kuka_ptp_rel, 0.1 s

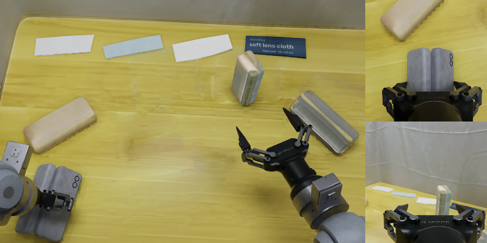R joints -105 72 32 128 12 -13 -1, 423 -223 174, 96 14 -25, 15 -99 2, 102. L joints -27 -33 105 -107 -113 33 -26, 412 243 19, 18 -10 -98, -46 -89 0, 102. Camera 96 21 1005, 39 -10 -91, -25 -97 0

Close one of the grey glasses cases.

L: PTP_REL {A1 -0.44, A2 0.24, A3 -0.01, A4 -0.27, A5 -0.11, A6 0.40, A7 -0.06}
L: GRIP(89.1)
